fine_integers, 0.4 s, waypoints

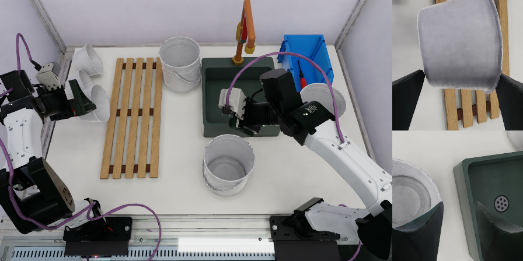R 251 -90 231, 32 74 -59, 94 -17 29, 36. L 332 360 181, 71 -32 -63, -8 -92 38, 76. Camera -171 1 943, 48 1 -88, 0 -100 -1
25072,-8982,23143,-18261,-17542,-11795,3597,33230,35951,18105,25302,1055,10770,7606

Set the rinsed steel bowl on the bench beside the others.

23826,-10540,21219,-20512,-15241,-8996,3656,33362,41845,14414,26113,4334,10102,3564
